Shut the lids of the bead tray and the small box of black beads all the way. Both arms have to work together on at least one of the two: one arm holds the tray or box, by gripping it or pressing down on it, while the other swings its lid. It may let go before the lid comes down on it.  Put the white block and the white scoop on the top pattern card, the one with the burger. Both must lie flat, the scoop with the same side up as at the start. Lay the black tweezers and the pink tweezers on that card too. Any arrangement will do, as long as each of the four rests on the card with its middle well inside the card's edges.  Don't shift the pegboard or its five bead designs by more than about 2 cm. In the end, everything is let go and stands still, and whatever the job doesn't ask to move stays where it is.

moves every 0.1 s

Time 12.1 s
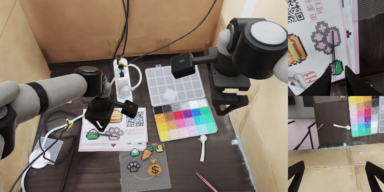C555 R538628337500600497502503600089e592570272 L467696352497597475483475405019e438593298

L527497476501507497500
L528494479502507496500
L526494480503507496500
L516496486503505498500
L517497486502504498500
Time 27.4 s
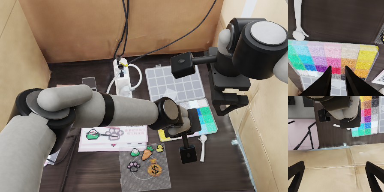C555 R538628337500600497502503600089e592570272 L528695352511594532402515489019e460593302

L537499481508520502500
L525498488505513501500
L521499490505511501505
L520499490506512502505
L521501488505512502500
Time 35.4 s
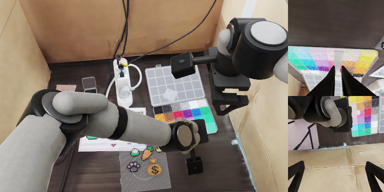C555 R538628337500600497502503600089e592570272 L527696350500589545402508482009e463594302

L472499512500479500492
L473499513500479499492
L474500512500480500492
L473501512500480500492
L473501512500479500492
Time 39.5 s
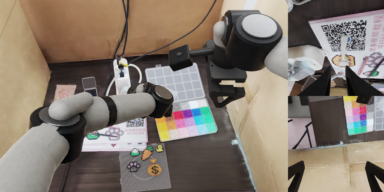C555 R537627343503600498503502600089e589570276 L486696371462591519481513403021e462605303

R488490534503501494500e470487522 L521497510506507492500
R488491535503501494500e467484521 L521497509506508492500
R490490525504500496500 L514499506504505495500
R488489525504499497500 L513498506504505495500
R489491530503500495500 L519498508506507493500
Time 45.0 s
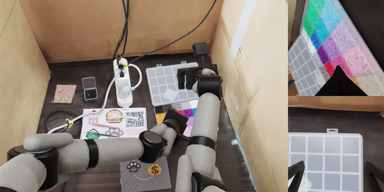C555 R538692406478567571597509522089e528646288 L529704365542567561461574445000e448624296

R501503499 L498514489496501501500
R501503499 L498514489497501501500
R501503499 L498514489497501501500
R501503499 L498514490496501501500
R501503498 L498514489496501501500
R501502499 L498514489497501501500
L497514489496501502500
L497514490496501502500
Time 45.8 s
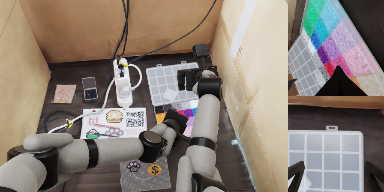C555 R538693406478567570597509522089e528646288 L529704365542567561461574445000e448624296

L497514489497501501500
L497514489497501501500
R501499504500499502500 L497516488497501501500
R502499507499499505500 L496518487496501502500
R501500510499498505500 L495519486496501502500
R497499513500498504500 L494521485496501502500
R493502513500497504500 L494522484496501502500
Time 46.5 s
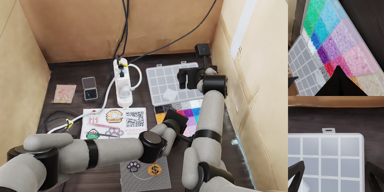C555 R538696409472567569596516523089e531641293 L529704365542567561462574445000e448624296

R495504512499497505500 L493524483496501502500
R496501509499497505500 L493524483496500502500
R496496507499498504500 L493524483495500502500
R493497503 L493523483494500503500
R494498500 L493523483494501503500
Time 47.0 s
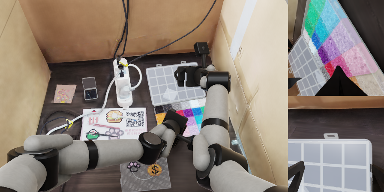C555 R536697411465566566594523526089e535634298 L529704365542566563462576447000e448625296

R495497499 L493524483494501503500
R496497498 L493524483494501503500
R495498496500498500500 L494523483494501503500
R495496495500497500500 L493523483494501503500
R496495494500497499500 L493524483494501503500
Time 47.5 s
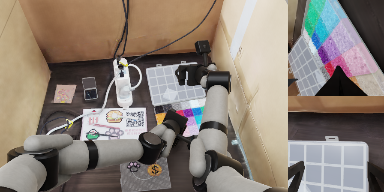C555 R537695411465565567594521527089e534638296 L529704365542566563462576447000e448625296

R495494494 L493523483494501503500
R495494493499497500500 L493524483494501503500
R494493492500496500500 L493524483494501503500
R494492490500496499500 L493523483494501503500
R494493489500496499500 L493523483494501503500
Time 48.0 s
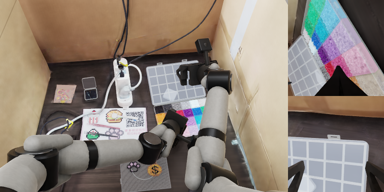C555 R536690408464565567593518532089e532643292 L529704365542566563462576447000e448625296

R495493488500496499500 L493524483494501503500
R501493487500497498500 L493524483494501503500
R501493485500497497500 L493524483494501503500
R502495484500498497500 L493523483494501503500
R502496483500498497500 L493524483494501503500
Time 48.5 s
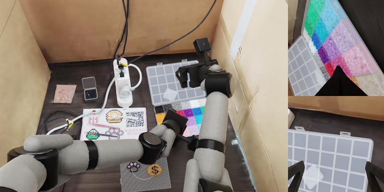C555 R536685403463565567592514537089e532650286 L529704365542566563462576447000e448625296

R503497483500498496500e510516484 L493524483494501503500
R504497482500498496500e512515484 L493524483494501503500
R505498482500498496500 L493523483494501503500
R505500482500498495500 L493523483494501503500
R502501482500498495500 L493524483494501503500
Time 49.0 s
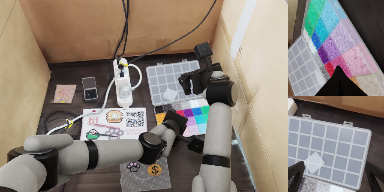C555 R537682395466566567591506541089e536656278 L529704365542566563462576447000e448625296

R503502482499499495500 L493524483494501503500
R503504482499500495500 L494523483494501503500
R503505483500500495500 L493524483494501503500
R503506483500500495500 L493524483494501503500
R503508486499501496500 L493524483494501503500
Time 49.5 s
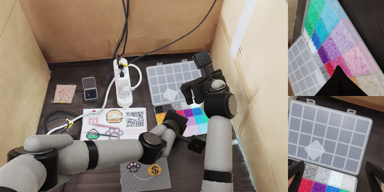C555 R538684388470568567591498542089e538661271 L529704365542566563462576447000e448625296

R502507489499501497500 L493524483494501503500
R507498493499504499500 L493523483494501503500
R512491494498508500500 L493523483494501503500
R510476494499508500500 L493524483494501503500
R504469494500505501500 L494524483494501503500
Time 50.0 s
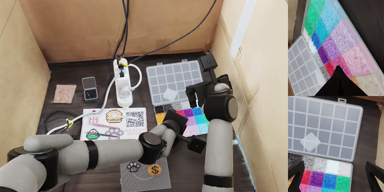C555 R542681384477571567594498534089e539662270 L529704365542566563462576447000e448625296

R498466496501502501500 L493523483494501503500
R502473497 L493523483494501503500
R501479497500502500500 L493524483494501503500
R501482497 L493524483494501503500
R499484497 L493524483494501503500
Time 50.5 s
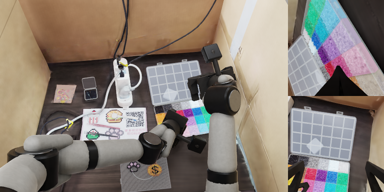C555 R543671382479570568595498531089e542660272 L529704365542566563462576447000e448625296

R500487498 L494523483494501503500
R500489499 L493524483494501503500
R499489499500501500500 L493524483494501503500
R499489498 L493524483494501503500
R498488498 L493524483494501503500
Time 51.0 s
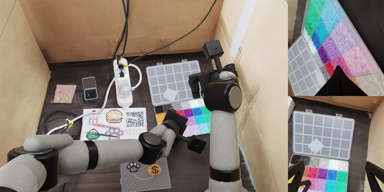C555 R543667381480571568595498531089e544659273 L529704365542566563462576447000e448625296

R500491499e495499502 L493523483494501503500
R499494500e493500502 L493524483494501503500
R497496500 L493524483494501503500
R497498500 L493523483494501503500
R497498500 L493523483494501503500
R497498500 L493524483494500503500
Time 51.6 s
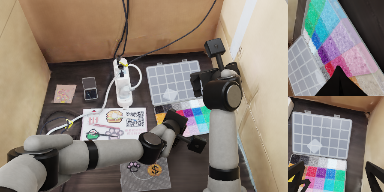C555 R544665381481571568595497530089e543659274 L529704365542566563462576447000e448625296

R497498500 L493523483494501503500
R498498500 L493524483494501503500
L493524483494501503500
L493523483494501503500
L493524483494501503500
L493523483494501503500
R496507510501501503500 L493523483494501503500
R492515520501502505500 L493524483494500503500
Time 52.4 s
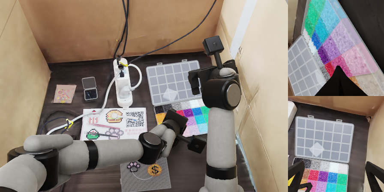C555 R542665384479569569595499530089e540658275 L529704365542566563462576447000e448625296

R490524526500502507500 L493524483494501503500
R488526526500502507500 L493523483494501503500
R489524528501502507500 L493524483494501503500
R491514519501501505500 L493523483494500503500
R494513519501501504500 L493524483494501503500
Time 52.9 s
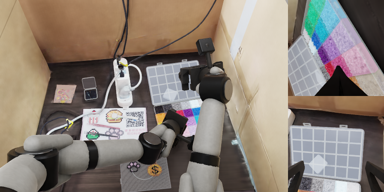C555 R537676395473566570596509528089e528654280 L529704365542566563462576447000e448625296

R496516523502501504500 L493524483494501503500
R495520522501501504500 L493524483494501503500
R495515518500501503500 L493524483494501503500
R497506512 L493524483494501503500
R501505509 L493523483494500503500
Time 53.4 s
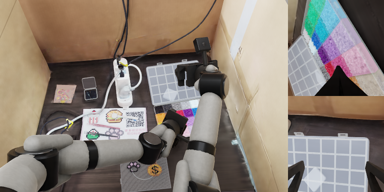C555 R535682403471564571595514527089e526649285 L529704365542566563462576447000e448625296

R506508507 L493524483494500503500
R507511505 L494523483494501503500
R506508504 L494523483494501503500
R506506505e509499502 L493523483494501503500
R507506504e509499502 L493524483494501503500
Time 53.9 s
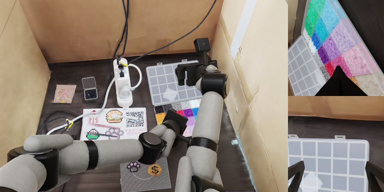C555 R536686406470563571595515527089e527647287 L529704365542566563462576447000e448625296

R508508503500501499500 L493523483494501503500
R507508504 L493523483494501503500
R506506502 L493524483494500503500
R504502501 L493524483494501503500
R504501501 L493523483494501503500
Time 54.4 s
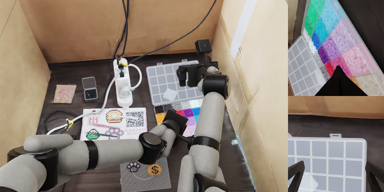C555 R537688406470563571595515527089e529647288 L529704365542566563462576447000e448625296

R504500501 L493523483494500503500
R504501501 L493524483494500503500
R504502500 L493524483494501503500
R503502500 L494524483494501503500
R502501500 L493523483494501503500
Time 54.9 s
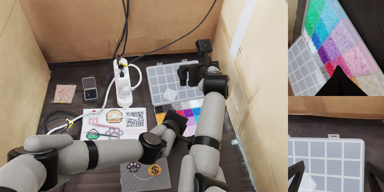C555 R538688407471563572595514526089e529646288 L529704365542566563462576447000e448625296

L493524483494501503500
L493523483494501503500
L493524483494501503500
L493523483494501503500
L493523483494501503500
R501506505497499501500 L493523483494501503500
R502511509495498501500 L493524483494501503500
R502506508496498500500 L493524483494501503500
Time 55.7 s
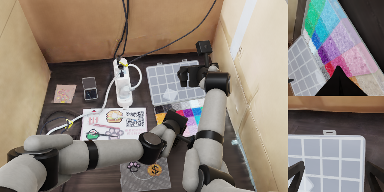C555 R538692408469567568595517527089e531643292 L529704365542566563462576447000e448625296

R498499509499498501500 L493523483494501503500
R496501509500498503500 L493524483494501503500
R497505507499498504500 L493524483494500503500
R498503505499498503500 L494523483494501503500
R497498504499498503500 L493523483494501503500
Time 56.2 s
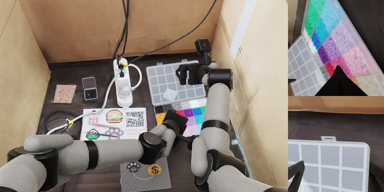C555 R537694411463566565593522530089e535636297 L529704365542566563462576447000e448625296

R494497503499497504500 L493524483494501503500
R493499501500498502500 L493523483494501503500
R493499499 L493523483494501503500
R494499499 L493524483494501503500
R493502498 L493524483494501503500
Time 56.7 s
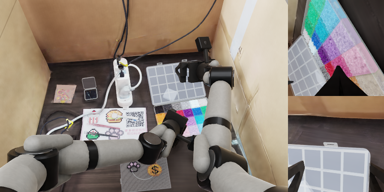C555 R536692412461565566592524531089e536635298 L529704365542566563462576447000e448625296

R495503498 L493524483494501503500
R496503498 L493524483494501503500
R497502498 L493523483494501503500
R497502498 L493524483494501503500
R496503498 L493524483494501503500
R496502499 L493524483494501503500
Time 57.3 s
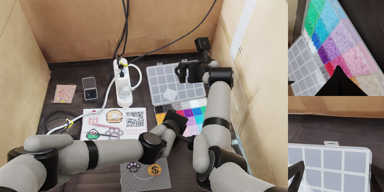C555 R536693412462565565592524531089e536635298 L529704365542566563462576447000e448625296

R497501499 L493523483494501503500
R497500500 L493523483494501503500
R497500499 L493524483494501503500
R498500500 L494523483494501503500
R497501499 L493523483494501503500
R498500500 L493524483494500503500
L493524483494501503500
L493523483494501503500
L494523483494501503500
L493524483494501503500
R498499499 L493525482494500502500
R498498499 L492526481494500503500
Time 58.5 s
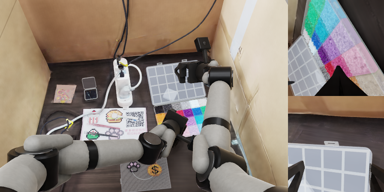C555 R536693412462565565592523531089e535635297 L529704365542565563462576447000e448625296

R497498497500499501500 L492527481494501503500
R498497497 L491528480494501503500
R497498495500498500500 L492528480494501503500
R498496496 L492528480493501503500
R498496494500498499500 L491528480493500503500
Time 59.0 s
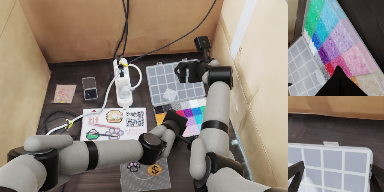C555 R536690410461565565592522533090e534638295 L529704365543565563462576447000e448625296

R498495494 L492528480493500503500
R498496493501498500500 L492528480493500503500
R498495493501498500500 L492528480493500503500
R499495491501498499500 L492528480493500503500
R499495491501498499500 L492528480493501503500
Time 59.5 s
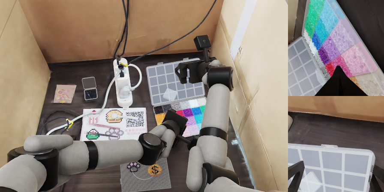C555 R535687408460565565591519537090e533643292 L529704365542565563462576447000e448625296

R500496490501497498500 L492528480493501503500
R502496489501497498500 L492528480493501503500
R502496488501497498500 L492528480493501503500
R502496487501498497500 L492528479493501503500
R502496485501498496500 L492528479493501503500
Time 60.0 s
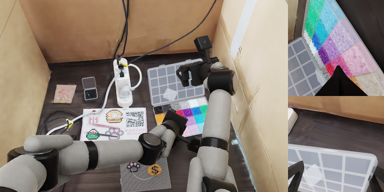C555 R536683403460565565590514541091e534649287 L529704365542565563462576447000e448625296

R503497484501498496500 L492528480493501503500
R503499484501497496500 L492528480493501503500
R503500483500497496500 L493528480493501503500
R503501482500498495500 L492528480493501503500
R504502481500499495500 L492528480493501503500
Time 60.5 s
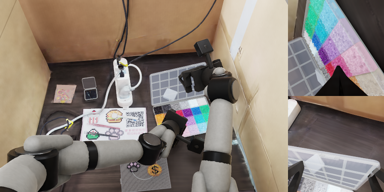C555 R537680396463566565589506544091e536655280 L529704365542565563462576448000e448625296

R504504481500499495500 L492528480493501503500
R503506481500499495500 L492528480493501503500
R503509481500499494500 L492528480493501503500
R503511481500499494500e511512481 L492528480493501503500
R502512485500500495500 L492528480493501503500
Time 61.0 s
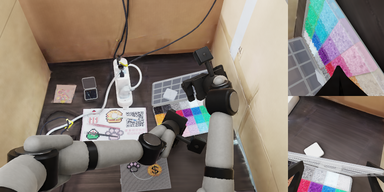C555 R539681389469568567589496545091e538660273 L529704365542565563462576448000e448625296

R500512487499500497500 L492528480493500503500
R505504490498504499500 L492528480493500503500
R508495492498507500500 L492528480493501503500
R509493495499506500500 L493528479493501503500
R508491498501504500500 L492528480493501503500
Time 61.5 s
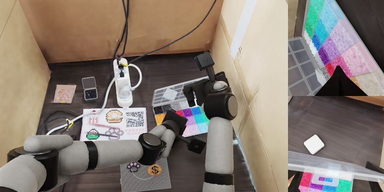C555 R540683385473570566592498540090e539661271 L529704365542565563462576448000e448625296

R508478497501505499500 L493528480493500503500
R509468494501507499500 L493528480493501503500
R508466494501507499500 L492528480493501503500
R507476499502504499500 L492528479493501503500
R507480500502503498500 L493528479492501503500
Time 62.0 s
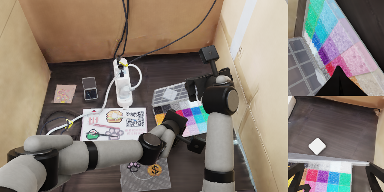C555 R541674383477571567595501532090e540660272 L529704365542565563462576448000e448625296

R508481498501503498500 L492528480492500503500
R508477498502503498500 L493528479493500503500
R507480499502502498500 L493528479492501503500
R508485499502502498500 L492528480492501503500
R508487499502502497500 L493528479492501503500
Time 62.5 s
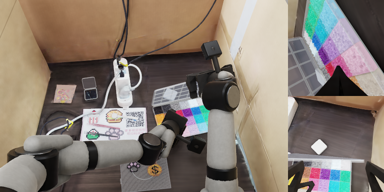C555 R541668382478571567595501530090e541659273 L529704365543565563462576448000e448625296

R508486499502502497500 L493528479492500503500
R507486499501502498500 L493528479493500503500
R508486500501503498500e498498504 L493528480493500503500
R507488500502502498500e494499502 L492528479492501503500
R504491501 L492528479492501503500
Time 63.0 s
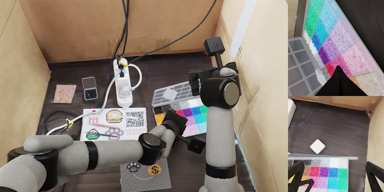C555 R542664381480571567596501528090e541658275 L529704365542565563462576448000e448625296

R504494501 L493528479492501503500
R506495501 L493528479492501503500
R506495501 L493528479492501503500
R506495501 L493528479492501503500
R505496500 L493528479492501503500
